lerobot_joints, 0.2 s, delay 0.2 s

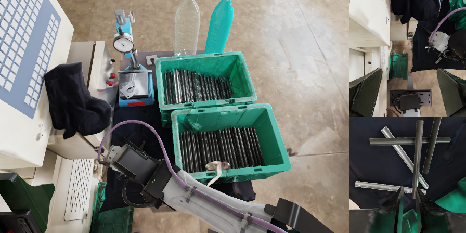R joints 55 99 60 -21 9 -15, 244 61 55, 40 32 -86, 87 -41 26, 17. L joints 8 48 93 -81 7 5, 155 234 369, 81 -1 -59, -1 -100 0, 87. Camera 107 -10 706, 43 -2 -90, -5 -100 0
{"right_j1.pos": 55.4, "right_j2.pos": 98.9, "right_j3.pos": 59.6, "right_j4.pos": -20.9, "right_j5.pos": 8.5, "right_j6.pos": -15.4, "right_grip.pos": 20, "left_j1.pos": 7.9, "left_j2.pos": 48.4, "left_j3.pos": 92.7, "left_j4.pos": -80.6, "left_j5.pos": 6.6, "left_j6.pos": 5.1, "left_grip.pos": 100}

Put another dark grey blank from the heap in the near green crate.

{"right_j1.pos": 54.9, "right_j2.pos": 98.8, "right_j3.pos": 59.4, "right_j4.pos": -19.7, "right_j5.pos": 10.5, "right_j6.pos": -16.8, "right_grip.pos": 20, "left_j1.pos": 7.9, "left_j2.pos": 48.4, "left_j3.pos": 92.7, "left_j4.pos": -80.6, "left_j5.pos": 6.6, "left_j6.pos": 5.1, "left_grip.pos": 100}
